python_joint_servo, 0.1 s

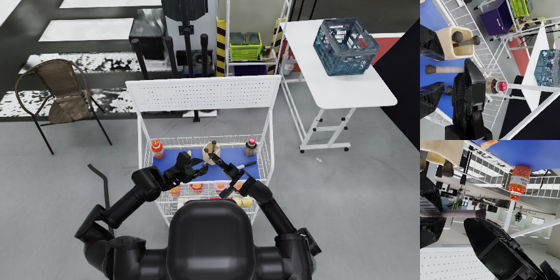R joints -9 -24 27 -94 79 -18 -4, 543 -8 207, 71 71 0, -17 18 97, 6. L joints -27 46 -39 -122 60 47 10, 503 31 205, 60 -61 -51, -71 -70 0, 33. Camera -97 -11 1277, 57 1 -82, -2 -100 -2
right.servo_j([-0.149, -0.426, 0.474, -1.644, 1.378, -0.313, -0.071])
right.gripper.move(0.006)
left.servo_j([-0.467, 0.803, -0.685, -2.136, 1.046, 0.824, 0.169])
left.gripper.move(0.033)

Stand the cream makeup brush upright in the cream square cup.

right.servo_j([-0.119, -0.350, 0.390, -1.574, 0.947, -0.407, 0.078])
right.gripper.move(0.000)
left.servo_j([-0.258, 0.882, -0.658, -2.152, 0.868, 0.420, 0.069])
left.gripper.move(0.035)
